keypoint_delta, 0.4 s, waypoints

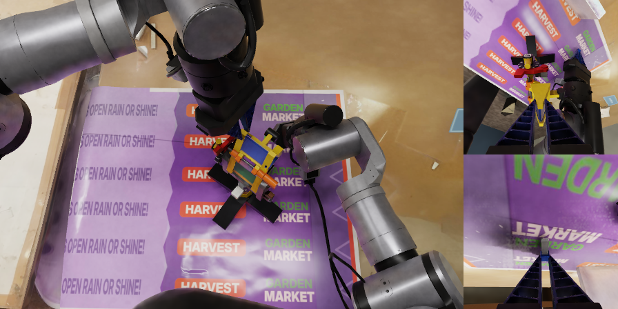R 133 849 382, -12 89 44, -97 -1 -24, 13. L 17 591 258, 16 98 -9, 64 -3 77, 17. Camera 862, 0 94 34, 100 0 0

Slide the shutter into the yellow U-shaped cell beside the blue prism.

R515346504520490513551502512 L500500500489501487510500513
